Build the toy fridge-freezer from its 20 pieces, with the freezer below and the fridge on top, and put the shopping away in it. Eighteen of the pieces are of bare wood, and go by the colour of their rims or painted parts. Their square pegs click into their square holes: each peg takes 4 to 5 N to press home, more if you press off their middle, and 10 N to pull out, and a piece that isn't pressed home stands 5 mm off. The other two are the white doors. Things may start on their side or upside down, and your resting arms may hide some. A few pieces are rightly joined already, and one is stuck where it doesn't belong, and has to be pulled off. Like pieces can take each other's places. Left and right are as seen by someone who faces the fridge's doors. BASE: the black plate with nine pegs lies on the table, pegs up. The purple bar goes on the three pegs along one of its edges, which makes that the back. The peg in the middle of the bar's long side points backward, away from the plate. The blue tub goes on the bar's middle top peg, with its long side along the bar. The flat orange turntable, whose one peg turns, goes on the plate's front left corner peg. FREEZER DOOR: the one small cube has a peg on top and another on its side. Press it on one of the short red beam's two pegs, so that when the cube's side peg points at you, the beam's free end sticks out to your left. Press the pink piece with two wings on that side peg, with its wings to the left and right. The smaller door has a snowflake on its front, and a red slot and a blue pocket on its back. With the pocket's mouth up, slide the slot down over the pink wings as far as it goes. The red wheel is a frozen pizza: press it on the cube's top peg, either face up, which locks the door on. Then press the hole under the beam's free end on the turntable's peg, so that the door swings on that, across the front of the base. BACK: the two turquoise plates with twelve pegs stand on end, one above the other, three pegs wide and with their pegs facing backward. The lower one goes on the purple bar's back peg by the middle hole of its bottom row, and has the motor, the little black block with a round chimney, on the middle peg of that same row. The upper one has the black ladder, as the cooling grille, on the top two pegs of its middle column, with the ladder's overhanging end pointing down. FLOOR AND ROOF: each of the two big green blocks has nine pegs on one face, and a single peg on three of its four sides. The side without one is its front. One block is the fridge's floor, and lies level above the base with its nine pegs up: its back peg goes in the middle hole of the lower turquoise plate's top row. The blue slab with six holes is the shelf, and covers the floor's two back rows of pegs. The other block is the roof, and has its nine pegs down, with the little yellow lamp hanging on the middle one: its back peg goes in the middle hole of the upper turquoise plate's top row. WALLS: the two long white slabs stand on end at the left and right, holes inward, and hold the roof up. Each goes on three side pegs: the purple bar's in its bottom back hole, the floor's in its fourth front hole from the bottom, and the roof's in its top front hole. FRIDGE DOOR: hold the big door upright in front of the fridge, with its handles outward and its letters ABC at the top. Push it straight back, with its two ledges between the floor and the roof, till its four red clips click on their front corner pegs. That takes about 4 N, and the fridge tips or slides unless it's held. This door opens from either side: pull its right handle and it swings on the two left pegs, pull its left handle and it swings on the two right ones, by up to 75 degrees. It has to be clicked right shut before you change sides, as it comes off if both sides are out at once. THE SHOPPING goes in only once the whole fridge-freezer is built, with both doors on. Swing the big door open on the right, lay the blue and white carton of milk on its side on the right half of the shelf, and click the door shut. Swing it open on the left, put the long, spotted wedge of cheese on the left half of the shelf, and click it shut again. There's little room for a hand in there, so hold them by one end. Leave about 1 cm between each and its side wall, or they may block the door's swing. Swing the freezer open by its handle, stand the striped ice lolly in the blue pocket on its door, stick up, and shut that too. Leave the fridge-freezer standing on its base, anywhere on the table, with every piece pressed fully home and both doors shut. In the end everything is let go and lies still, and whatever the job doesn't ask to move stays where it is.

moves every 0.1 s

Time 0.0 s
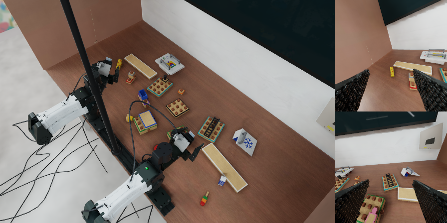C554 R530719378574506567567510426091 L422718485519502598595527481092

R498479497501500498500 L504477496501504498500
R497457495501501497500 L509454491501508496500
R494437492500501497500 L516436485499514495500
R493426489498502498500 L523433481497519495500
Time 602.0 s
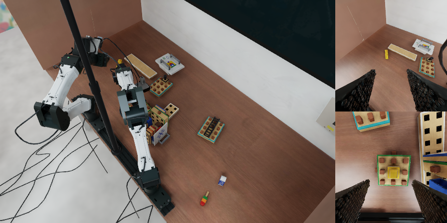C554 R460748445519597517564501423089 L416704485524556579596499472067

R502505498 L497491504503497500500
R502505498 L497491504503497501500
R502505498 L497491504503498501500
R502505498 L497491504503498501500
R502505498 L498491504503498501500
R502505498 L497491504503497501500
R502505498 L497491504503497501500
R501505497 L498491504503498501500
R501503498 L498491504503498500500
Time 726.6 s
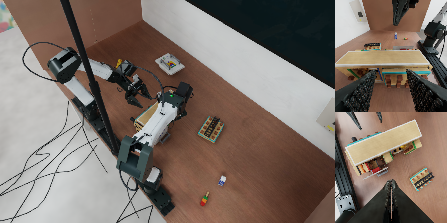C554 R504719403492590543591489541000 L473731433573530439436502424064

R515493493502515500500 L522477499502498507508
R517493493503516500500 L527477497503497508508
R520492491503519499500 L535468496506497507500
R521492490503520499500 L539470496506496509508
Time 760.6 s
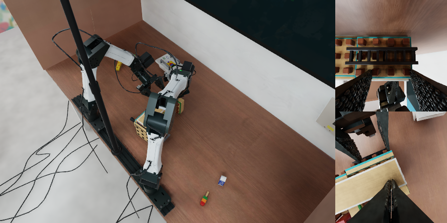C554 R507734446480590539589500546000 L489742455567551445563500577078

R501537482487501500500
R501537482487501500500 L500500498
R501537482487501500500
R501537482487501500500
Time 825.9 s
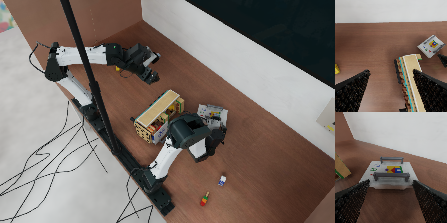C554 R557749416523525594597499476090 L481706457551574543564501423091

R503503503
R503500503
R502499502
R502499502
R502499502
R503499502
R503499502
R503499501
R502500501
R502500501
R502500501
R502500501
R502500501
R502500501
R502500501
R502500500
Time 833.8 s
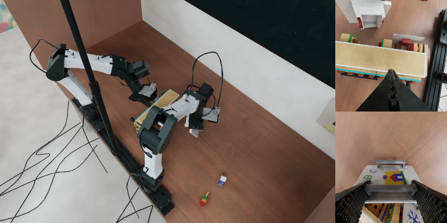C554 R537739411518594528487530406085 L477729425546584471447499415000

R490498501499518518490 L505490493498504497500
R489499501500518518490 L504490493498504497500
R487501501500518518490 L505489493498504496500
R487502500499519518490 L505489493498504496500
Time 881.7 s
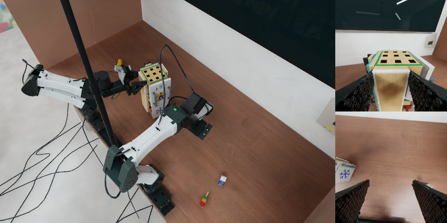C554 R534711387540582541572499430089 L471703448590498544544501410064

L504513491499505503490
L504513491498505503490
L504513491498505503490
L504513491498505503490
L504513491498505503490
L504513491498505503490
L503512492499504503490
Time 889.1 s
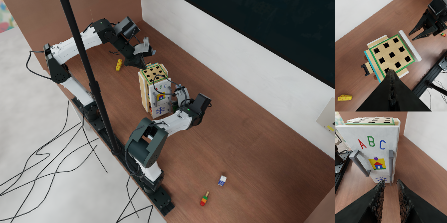C554 R509718427460542582590498545025 L473691451557582496495498400000

R494496508502497501500 L500495501
R495498505501498502500 L500495501
R497497503 L500495501
R498496502 L500495501
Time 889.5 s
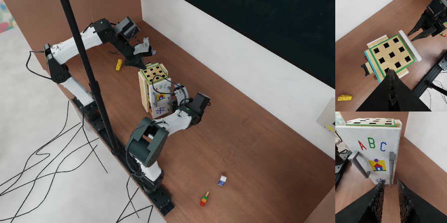C554 R508718428460541582589497546025 L473691451557582496495498400000

R498497502 L500495501
R498497502 L500495501
R498497502 L500495501
R498497502 L500495501
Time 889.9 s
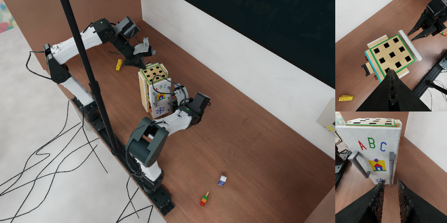C554 R508718428460541582589497546025 L473691452557582496494499400000

R498497502 L500495500
R498497502 L500495500
R498497501 L500495500
R499497501 L500495500
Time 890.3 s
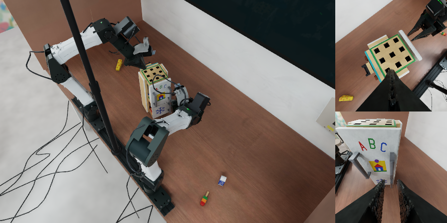C554 R507718428458540582589498546025 L473691452557582496493499400000

R500497501 L500495500
R500497501 L500495500
R500497501 L500496500
R500497501 L500497500
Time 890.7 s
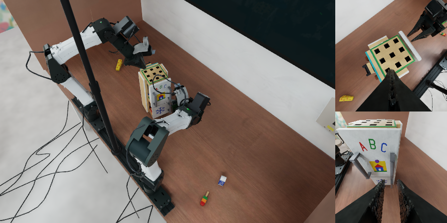C554 R507718428458540581589499546025 L473691452558582496493500400000

R500497501
R501497501
R501497501
R501497501
R501498501
R501498501
R501498501
R501498501
R501498501
R501498501
R501498501 L505506500499500502500
R501498501 L508511499
L509511499
L508517499498500504500
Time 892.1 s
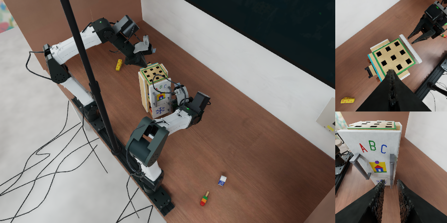C554 R507718428458540582589498546025 L475689452560580497493501400000

L508522498498500506500
L507524497498500506500
L505525497498499506500
L504525498498499506500
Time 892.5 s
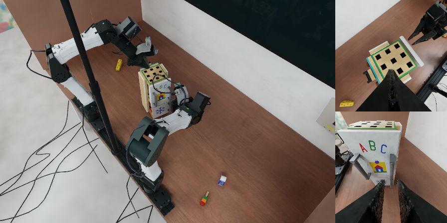C554 R507718428458540582589498546025 L477691452561579497492502400000

L504525498498499506500
L503524498498499507500
L503522498498499506500
L504521499499499505500
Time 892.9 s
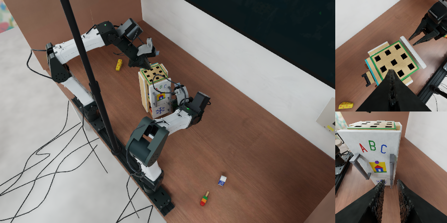C554 R507718428458540582589498546025 L478693452561579497492502400000

L502520498498499505500
L500520497498499506500
L500518497498499506500
L500518498498499506500
L500518498498499505500
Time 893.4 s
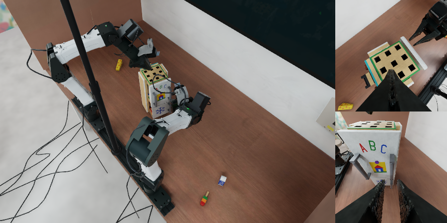C554 R507718428458540582589498546025 L479693452561579497492502400000

L500518498498499505500
L499518498498499506500
L499516498498499506500
L499516498498499505500
L499516498498499505500
L499516498498499506500
L499516498498499506500
L499516498498499505500
L499516498498499505500
L499516498498499506500
L499516498498499506500
L499516498498499505500
L499516498498499505500
L499516498498499506500
L499516498498499506500
L499516498498499505500
L499516498498499505500
L499516498498499506500
L499516498498499506500
L499516498498499505500
L499516498498499505500
L499516498498499506500
L499516498498499506500
L499516498498499505500
L499516498498499505500
L499516498498499506500
L499516497498499506500
L499516498498499505500
L499516498498499505500
L499516498498499506500
L498521497498498507500
L498525496497498509500
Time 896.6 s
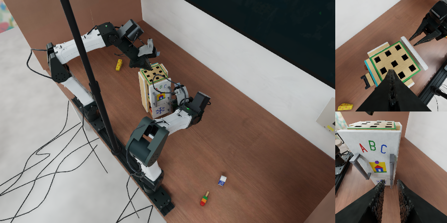C554 R507718428458540582589498546025 L479694452561579497492502400000

L497528496497498510500
L498526497497498509500
L498524497498498508500
L498521497498498508500
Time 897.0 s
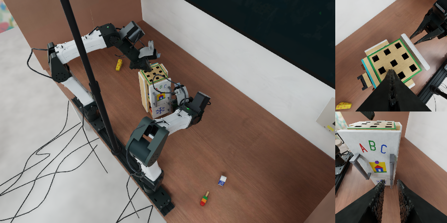C554 R507718428458540582589498546024 L479696452559581496493501400000

L498520497498499507500
L498519498498499507500
L499512499499499504500
L500506500499500502500
L500507500
L500507499
L500507498
L500507498
L500507498
L500507498
L500506499
L500506499
L500506500
L500506500
L500506500
L500506499
L499505499
L499505500
L499505499
L499505499
L499505499
L499505499
L499505499
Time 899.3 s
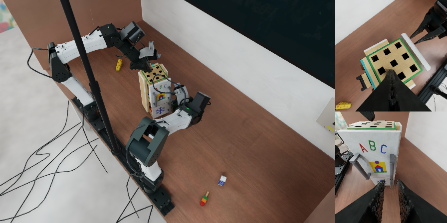C554 R507718428458540582589498546024 L479697452558581496493500400000

L499504500
L500503500
L500502500
hold
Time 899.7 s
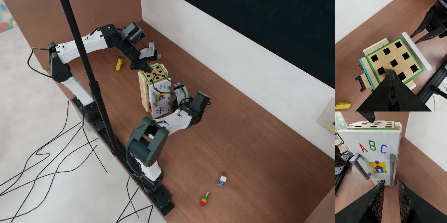C554 R507718428458540582589498546024 L479697452558581496493500400000

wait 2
L497508500500499503500
L495514501499499506500
L494517501499499507500
L494520502499499508500
L493522502499498509500
L492525502499498510500
L491527503499498511500
L491530503499498512500
L490533503498498513500
L490532503498498513500
L491530503498498512500
L491529503499498512500
L490529502499498512500
L490529503499498512500
L490529503499498512500
L491529503499498512500
L491529503499498512500
L490529503499498512500
R499502502 L490529502499498512500
R498503505500500501500 L490529503499498512500
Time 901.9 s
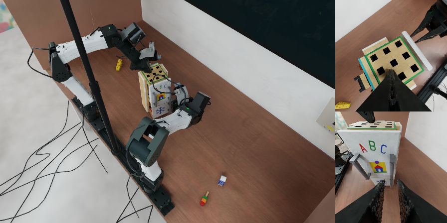C554 R507717429458539582589498546024 L479698452557582496493500400000

R497505507501499501500 L491530503499498512500
R496507507 L491530503499498512500
R494508506499500503500 L491529503499498512500
R493508506498500503500 L491528503499498512500
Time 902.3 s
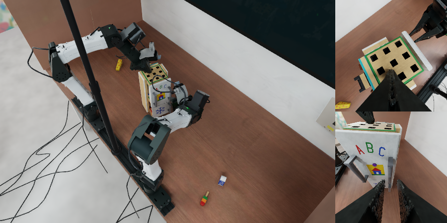C554 R507717432457537582588495548024 L479698452557582496493500400000

R492510508497501504500 L491529503499498512500
R492513509497501503500 L490529503499498512500
R494514508496502503500 L490529502499498512500
R495514506496503503500 L490529502499498512500
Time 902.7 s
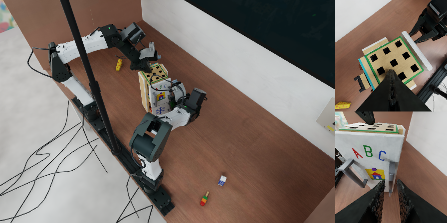C554 R504718435455536582587495549024 L479698452557582496493500400000

R496514505496503502500 L490529503499498512500
R496514504495503502500 L491529503499498512500
R496516503495503503500 L491529503499498512500
R497515503496503502500 L490530503499498512500
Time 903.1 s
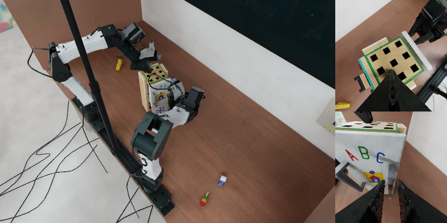C554 R503719438456536582587496549024 L479698452557582496493500400000

R498513502496503502500 L490530502499498512500
R498514500495503502500 L491529503499498512500
R499513499496503502500 L491529503499498512500
R499512499496502502500 L491529503499498512500
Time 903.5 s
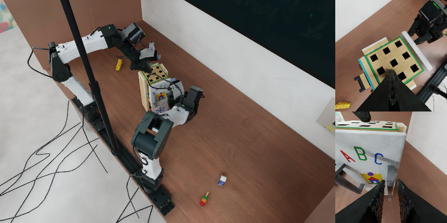C554 R503719439456536582587496549024 L479698452557582496493500400000

R499512498496502502500 L490529503499498512500
R499512497496502502500 L490529503499498512500
R499510497496502501500 L490529503499498512500
R499510497496502501500 L491529503499498512500
R499510497497502501500 L491529503499498512500
R499510497497502501500 L490529503499498512500
R499510497496502501500 L490529502499498512500
R498510497496502502500 L490529503499498512500
R499510497497502501500 L490529503499498512500
R498510497497502501500 L491529503499498512500
R499510497496502502500 L491530503499498512500
R499510497496502502500 L490530503499498512500
R499510497497502501500 L490529503499498512500
R499510497497502501500 L491529503499498512500
R499510497496502502500 L491529503499498512500
R499510497496502502500 L491529503499498512500
R499510497497502501500 L490529503499498512500
R499510497497502501500 L490529503499498512500
R499510497496502502500 L490529502499498512500
R499510497496502502500 L490529503499498512500
R499510497497502501500 L491529503499498512500
R499510497497502501500 L491529503499498512500
R499510497496502502500 L490529503499498512500
R499510497496502502500 L490529503499498512500
R499510497497502501500 L490529503499498512500
R499510497497502501500 L491529503499498512500
R499510497496502502500 L490529503499498512500
R499510497496502502500 L490529503499498512500
R499510497497502501500 L490529503499498512500
R499510497497502501500 L491529503499498512500
R499510497497502502500 L491529503499498512500
R499510497497502502500 L490529503499498512500
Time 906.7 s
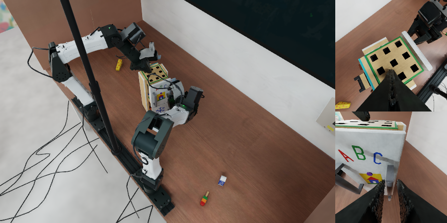C554 R503720439456536582587496548024 L479698452557582496493500400000

R498510497496502502500 L490529502499498512500
R498511496496502502500 L490529503499498512500
R498511497496502501500 L490530503498498512500
R499510497496502501500 L491530503499498512500
R499510497496502501500 L491529503499498512500
R499510496496502502500 L491529503499498512500
R499510496497502501500 L491529503499498512500
R500513495497502501500 L490529503499498512500
R500516494496502502500 L490529503499498512500
R501518493496502502500 L490529503499498512500
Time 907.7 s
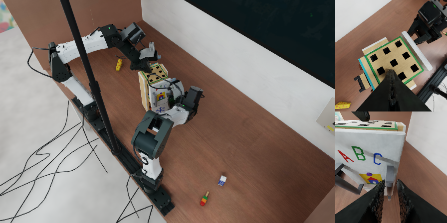C554 R503720439456536582587496548024 L479698452557582496493500400000

R501520492496502502500 L490529502499498512500
R499519493496502502500 L490529503499498512500
R499516493496502502500 L491529503499498512500
R500515494497502501500 L491529503499498512500
